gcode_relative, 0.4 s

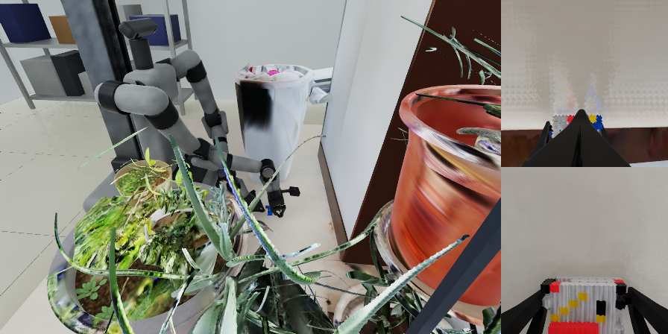R 482 -13 15, 26 5 -96, 17 -99 -1, 65. L 406 -20 13, 63 18 -76, -22 97 5, 0. Camera 430 -843 818, -8 82 -56, 100 10 0

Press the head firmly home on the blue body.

T1 G91 G1 X5.3 Y-0.1 Z3.6 A0.1 B0.2 C-0.1 S89.7
T2 G91 G1 X-10.6 Y8.9 Z15.2 A-0.3 B1.1 C-0.2 S0.0
